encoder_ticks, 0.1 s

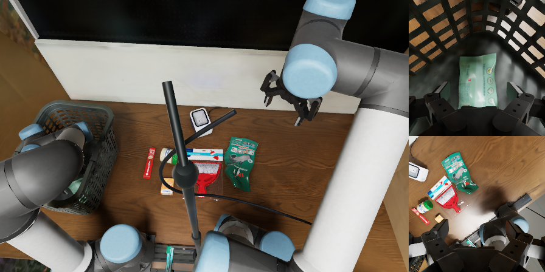R joints -200 -112 73 -51 -90 21, 276 -203 576, 0 0 -100, -66 -75 0, 85. L joints -147 -78 119 -103 -96 169, 241 535 81, -34 -34 -88, -71 71 1, 85. Camera -145 -12 1081, 55 2 -83, 5 -100 1
-225,773,2881,1466,1027,2289,85,370,1165,3403,873,959,3973,85

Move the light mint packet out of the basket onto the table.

-225,773,2881,1466,1027,2289,85,375,1201,3427,807,949,3958,85
